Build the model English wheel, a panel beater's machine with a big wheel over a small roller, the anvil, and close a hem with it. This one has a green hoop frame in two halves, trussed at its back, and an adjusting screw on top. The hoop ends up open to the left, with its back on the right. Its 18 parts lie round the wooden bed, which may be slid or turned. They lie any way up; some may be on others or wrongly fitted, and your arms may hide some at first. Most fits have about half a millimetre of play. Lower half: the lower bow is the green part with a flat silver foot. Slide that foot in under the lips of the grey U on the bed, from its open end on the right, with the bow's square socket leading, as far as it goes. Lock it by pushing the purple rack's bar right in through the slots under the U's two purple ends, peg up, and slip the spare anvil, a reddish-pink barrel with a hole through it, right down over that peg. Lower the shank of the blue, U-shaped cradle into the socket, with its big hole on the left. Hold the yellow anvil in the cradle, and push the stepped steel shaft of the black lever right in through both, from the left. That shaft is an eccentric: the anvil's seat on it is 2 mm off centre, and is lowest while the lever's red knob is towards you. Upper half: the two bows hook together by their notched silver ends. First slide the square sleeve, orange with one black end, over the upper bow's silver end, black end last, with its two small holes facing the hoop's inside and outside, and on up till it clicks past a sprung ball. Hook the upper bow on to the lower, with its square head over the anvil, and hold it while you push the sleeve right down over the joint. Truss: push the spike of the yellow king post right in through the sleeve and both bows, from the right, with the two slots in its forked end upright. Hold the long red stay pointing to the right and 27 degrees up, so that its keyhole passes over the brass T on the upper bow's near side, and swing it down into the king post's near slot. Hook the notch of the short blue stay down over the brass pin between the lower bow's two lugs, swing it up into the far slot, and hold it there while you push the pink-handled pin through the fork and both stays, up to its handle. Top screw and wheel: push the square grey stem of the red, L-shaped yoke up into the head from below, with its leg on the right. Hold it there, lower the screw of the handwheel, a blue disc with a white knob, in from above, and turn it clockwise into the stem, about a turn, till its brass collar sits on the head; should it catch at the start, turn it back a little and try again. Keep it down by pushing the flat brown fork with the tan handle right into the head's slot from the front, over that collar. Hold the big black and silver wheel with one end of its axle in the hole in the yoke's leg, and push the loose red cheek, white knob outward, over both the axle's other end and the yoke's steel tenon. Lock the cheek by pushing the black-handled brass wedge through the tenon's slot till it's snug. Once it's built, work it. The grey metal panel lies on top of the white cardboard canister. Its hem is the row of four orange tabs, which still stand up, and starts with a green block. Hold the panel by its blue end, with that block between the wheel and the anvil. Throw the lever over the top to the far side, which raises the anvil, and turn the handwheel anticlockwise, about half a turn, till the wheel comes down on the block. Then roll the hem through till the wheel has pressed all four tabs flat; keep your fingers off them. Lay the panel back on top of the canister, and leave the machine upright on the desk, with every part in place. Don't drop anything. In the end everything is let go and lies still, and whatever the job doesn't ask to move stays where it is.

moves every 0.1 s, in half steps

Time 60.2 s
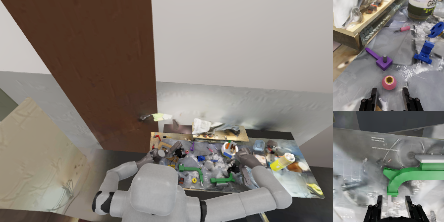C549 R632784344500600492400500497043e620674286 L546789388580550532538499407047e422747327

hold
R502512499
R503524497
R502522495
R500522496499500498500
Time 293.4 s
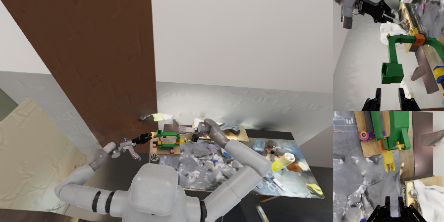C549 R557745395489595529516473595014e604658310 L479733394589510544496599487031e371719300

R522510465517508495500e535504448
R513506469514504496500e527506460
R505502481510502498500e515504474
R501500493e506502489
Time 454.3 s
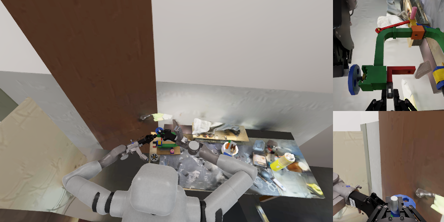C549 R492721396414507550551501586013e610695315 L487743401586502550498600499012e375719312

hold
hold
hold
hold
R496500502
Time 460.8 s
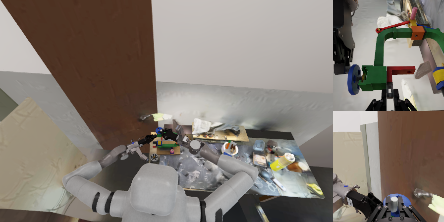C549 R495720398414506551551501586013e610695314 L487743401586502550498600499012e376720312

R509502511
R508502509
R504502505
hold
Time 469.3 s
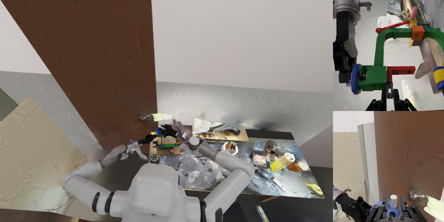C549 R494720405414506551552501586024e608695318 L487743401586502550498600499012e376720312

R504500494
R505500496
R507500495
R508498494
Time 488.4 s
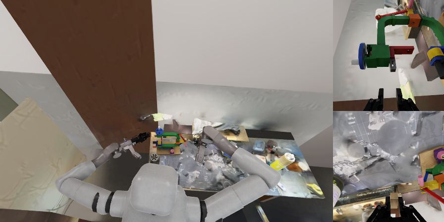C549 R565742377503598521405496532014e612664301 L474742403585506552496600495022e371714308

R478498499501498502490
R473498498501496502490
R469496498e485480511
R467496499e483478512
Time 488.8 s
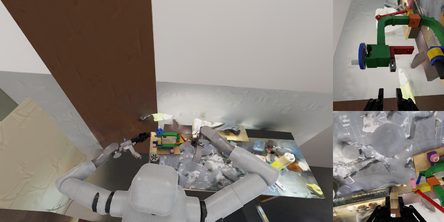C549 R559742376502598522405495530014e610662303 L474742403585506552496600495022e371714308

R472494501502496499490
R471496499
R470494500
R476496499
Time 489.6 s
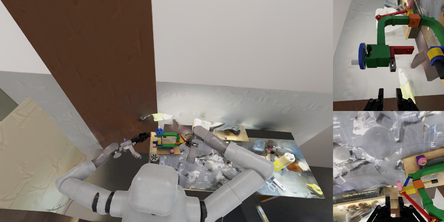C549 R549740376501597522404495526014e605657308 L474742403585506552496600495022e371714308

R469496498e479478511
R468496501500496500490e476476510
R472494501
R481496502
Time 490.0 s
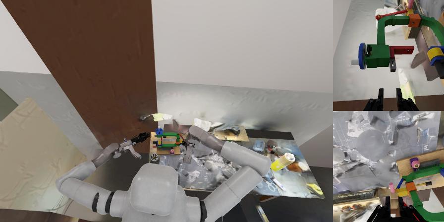C549 R543740375501598522403495524014e601654310 L474742403585506552496600495022e371714308

R479494502501498502490
R474496500501496502490
R470496500
R470496500501496502490
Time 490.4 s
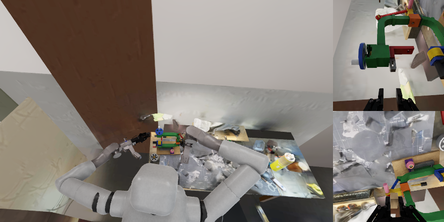C549 R538739375500597522403495522014e599652312 L474742403585506552496600495022e371714308

R468494501e475480508
R468496501e473478509
R473494503502498499490
R481496502
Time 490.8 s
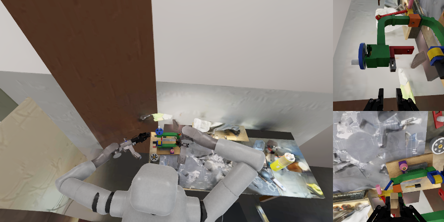C549 R532738374499597522402494520014e594649314 L474742403585506552496600495022e371714308

R477494501502498499490
R472494501502496499490
R470494500
R470496500501498502490
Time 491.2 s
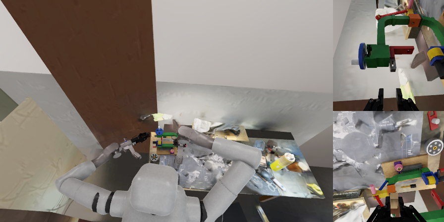C549 R527737374499597523402495518014e591648316 L474742403585506552496600495022e371714308

R468494501501496502490
R468494501e472482505
R470494502501496502490e469480504
R482494503
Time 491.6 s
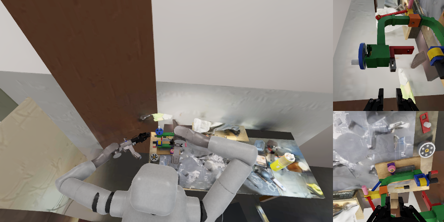C549 R521736373498597523401494516014e586645317 L474742403585506552496600495022e371714308

R482496503
R475496502502498499490
R468494503
R468494501500496500490
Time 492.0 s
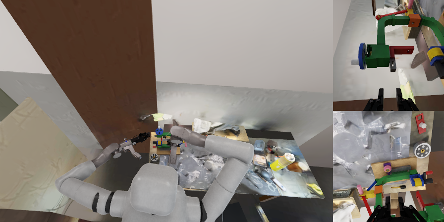C549 R516735373498597523401494514014e582644319 L474742403585506552496600495022e371714308

R468494501
R470494500500496500490e471486504
R470494500502496499490e470484502
R480494504
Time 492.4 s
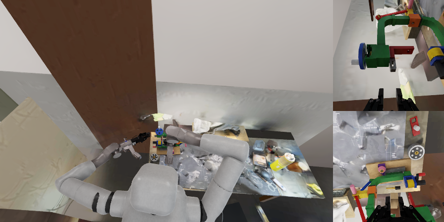C549 R511735373498597523401495511014e577642320 L474742403585506552496600495022e371714308

R477496503501496502490
R471494504501496502490
R468494503502496499490e471490504
R468494503502496499490e468488503
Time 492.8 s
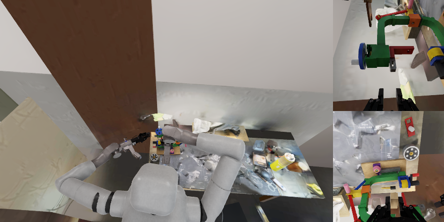C549 R505734373497597524400495509014e573641321 L474742403585506552496600495022e371714308

R474494505502496499490
R478496505502496499490
R477496503
R478496500501496502490
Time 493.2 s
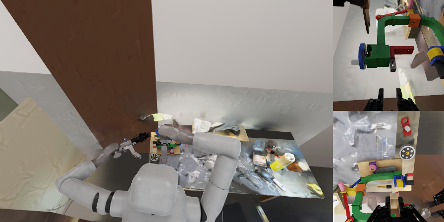C549 R501733373497597524400496506014e569640322 L474742403585506552496600495022e371714308

R479496502
R486498504
R489500505500498500490
R487500505e484496503
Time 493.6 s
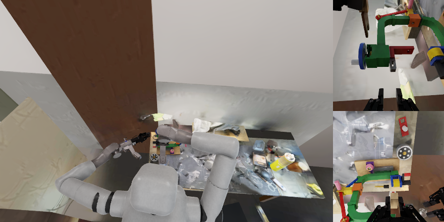C549 R498733374497597524400496504014e567640322 L474742403585506552496600495022e371714308

R486500508502496499490e484498503
R491498508
R491498508500498500490
R488500507500498500490
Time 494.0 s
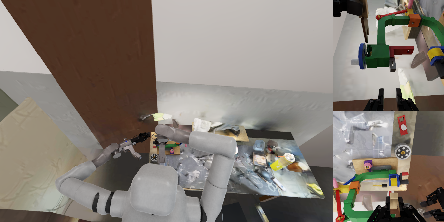C549 R497733375497597525400497502014e564640323 L474742403585506552496600495022e371714308

R490500507500498500490
R490500507502496499490
R490500507
R487500505
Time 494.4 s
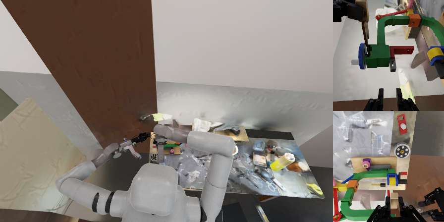C549 R495733376498597525400497501014e563640324 L474742403585506552496600495022e371714308

R488500507500498500490
R490500507500496500490
R490500507
R492500506
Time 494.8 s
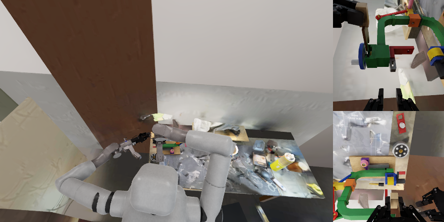C549 R494733377498597525400498499014e561640324 L474742403585506552496600495022e371714308

R493500503
R496498502
R497498503
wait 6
R499500503499498498490
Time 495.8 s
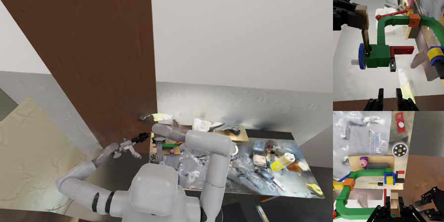C549 R493733377497597525400498498014e561641325 L474742403585506552496600495022e371714308

R499500503500498496490
R500500504
R501500506
R502500510
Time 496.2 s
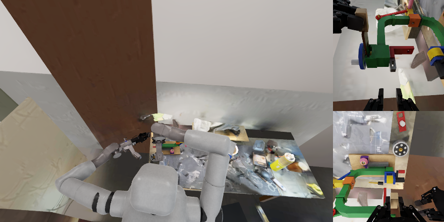C549 R493733378499597526400499498014e560641325 L474742403585506552496600495022e371714308

R502502510
R501502508
R501502508
R502502510e504510509
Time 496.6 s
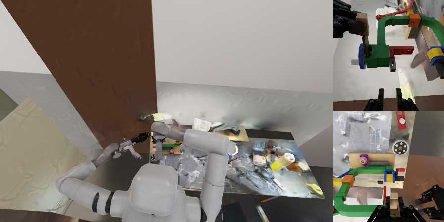C549 R493733380499597526400499498014e559642326 L474742403585506552496600495022e371714308

R502502510e506512508
R499500507
R499498509
R499500509
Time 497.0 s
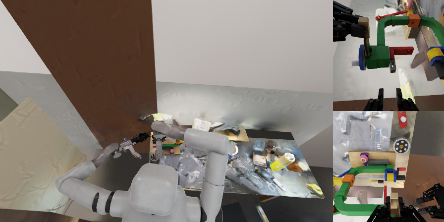C549 R493733382499597525400499498014e559643327 L474742403585506552496600495022e371714308

R500500511
R499500509
R499500509
R500500511
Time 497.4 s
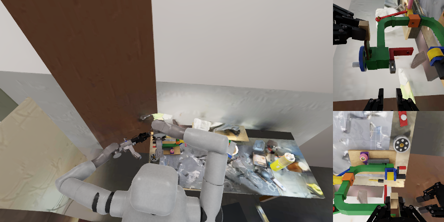C549 R493733383499597525400500498014e559644328 L474742403585506552496600495022e371714308

R500500500
R500500500
hold
hold
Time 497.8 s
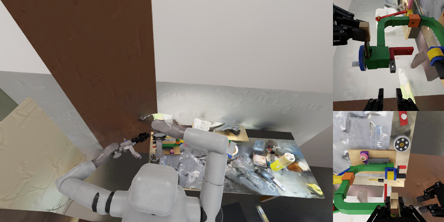C549 R493733384499597525400500498014e559644328 L474742403585506552496600495022e371714308

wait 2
R501500502500500500508
R501498502
R501500506
R499500509
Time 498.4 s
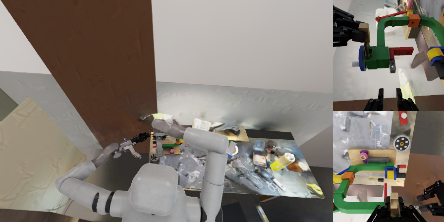C549 R493733385499597525400499498014e559644328 L474742403585506552496600495022e371714308

R501500508
R501502508
R501502508
R499502509
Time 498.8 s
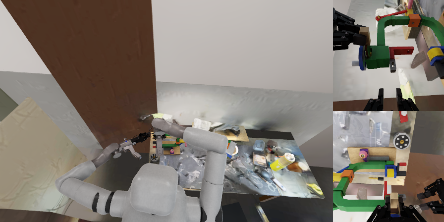C549 R493733386499597526400499498014e559645329 L474742403585506552496600495022e371714308

R501502506
R501502506
R501502508
R501502508
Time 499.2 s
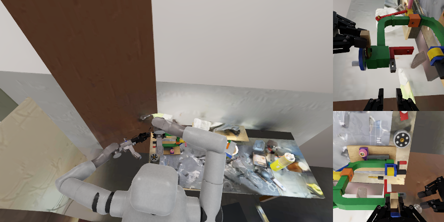C549 R493733388499597526400499498014e558645329 L474742403585506552496600495022e371714308

R501502506
R501502506
R501502508
R501502508
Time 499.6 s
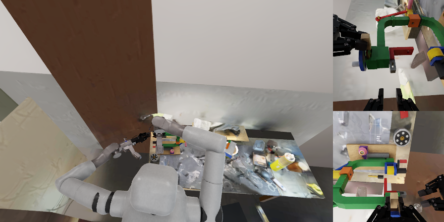C549 R493733390499597526400499498014e557646330 L474742403585506552496600495022e371714308

R501502506
R502502504
hold
hold
hold
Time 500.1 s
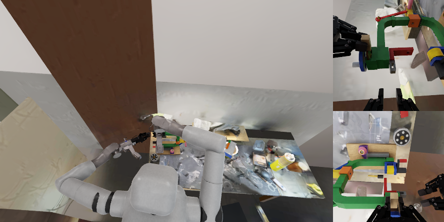C549 R493733390499597525400499498014e557646330 L474742403585506552496600495022e371714308

R502502499500500500514
R500502500
R502500499500500500508
R501498497
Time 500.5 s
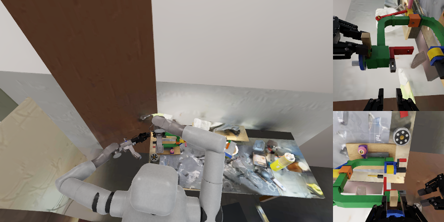C549 R493733390498597526400499498026e557646330 L474742403585506552496600495022e371714308

hold
hold
R500490496
R501482493
R501476493
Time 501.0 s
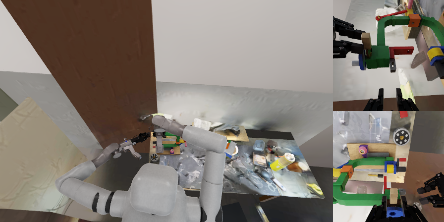C549 R493730389498597526400499498026e558645329 L474742403585506552496600495022e371714308

R501476493
R499476494
R499474494
R500484496
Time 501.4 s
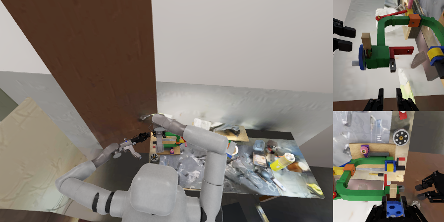C549 R493726388499597525400499497026e558643328 L474742403585506552496600495022e371714308

R500492500
hold
hold
L499502503497500499500e501502502
L494510507492496497500e502504499
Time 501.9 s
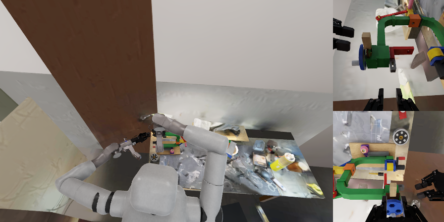C549 R493726388498597526400499498026e558643327 L474742403585506552497600493022e371714307

L488520514483490496500e500504496
L483532516473484494500e499506492
L481540512466482493500e498508490
L477556508459482491500e499508487
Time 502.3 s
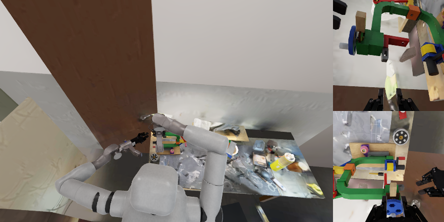C549 R493726388499597526400499498026e558643327 L470750407579514560504596472022e371715306

L477566501452480490500e498508486
L478576490447480488500e497508484
L484580472443484488500e497508482
L491586458438486487500e497508482
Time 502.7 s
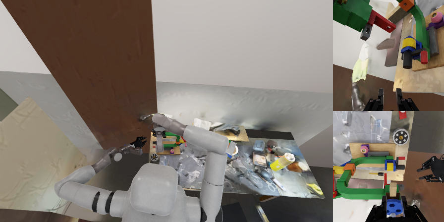C549 R493726388498597526400499498026e558643327 L465766404573533561518576437022e371717303

L498580444436488484500e497506482
L506572432438492483500e497506482
L511562424440496482500e497506482
L518548419442498481500e497504484
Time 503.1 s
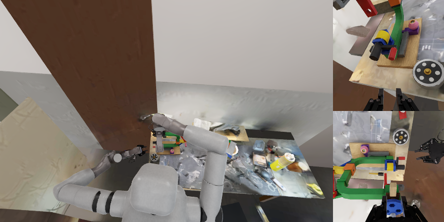C549 R493726388499597526400499498026e558643327 L467780389575548546530537412022e370718299

L519536422449498483500e497504484
L522522430455500482500e498504486
L520514439463502485500e498502490
L515506454474502489500e499500492
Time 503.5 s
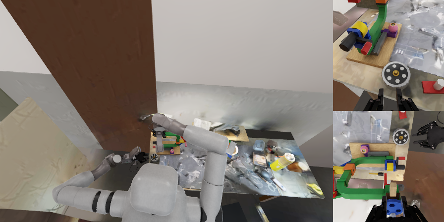C549 R493726388498597526400499498026e558643327 L471785376581550530532505406022e370719297

L508500473486500493500e499500494
L502500490495500498500e499500498
hold
hold
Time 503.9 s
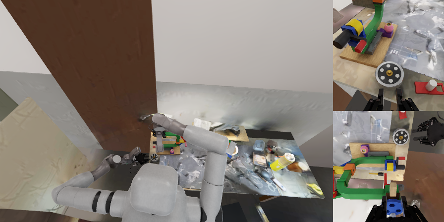C549 R493726388498597526400499498026e558643327 L471785373582550528533500405022e369718296

hold
hold
L502500499499500498540
L502500499499500498540
L500500500500500500536
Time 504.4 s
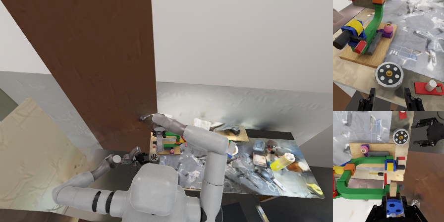C549 R493725388498597526400499498026e558643327 L472785373582550528532500405058e370718296

L500500500500500500517
L500500500500500500506
hold
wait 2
L512508503
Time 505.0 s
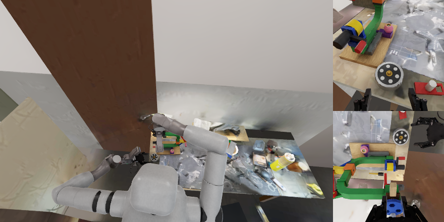C549 R493725388498597526400499498026e558643327 L472785373582550528532500405069e370719296

L525514509
L531518511
L531516513
L530518513
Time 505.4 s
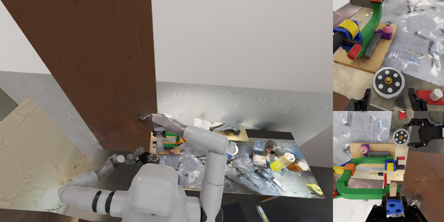C549 R493725388498597526400499498026e558643327 L478788375582550528532499405069e373725299

L530518513
L529518512
L529518512
L517512508
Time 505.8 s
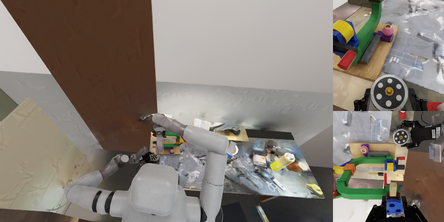C549 R493725388498597526400499498026e558643327 L484792377582550528532499405069e377730301

L506504504
hold
hold
hold
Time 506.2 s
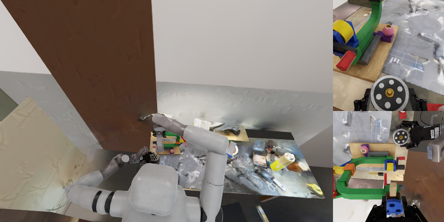C549 R493725388498597526400499498026e558643327 L484792377582550528532499405069e377730301

L501502502502500499483
L501502502500500500483
L498502501500500500486
L498502501500500500486
L498502501500500500486
L498498501
L498494501
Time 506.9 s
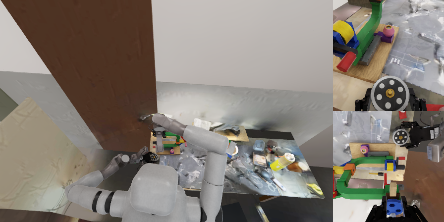C549 R493725388498597526400499498026e558643327 L484792377582550528532500405066e377730301

L498474501
L500456500
L502444504
L502446504
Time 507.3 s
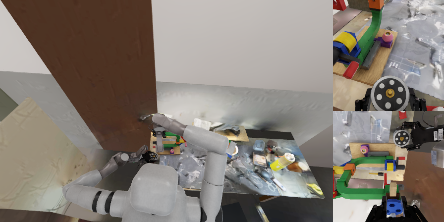C549 R493725388498597526400499498026e558643327 L484785377582550527532499405066e376728301

L500446504
L500446504
L500466504
L502484504
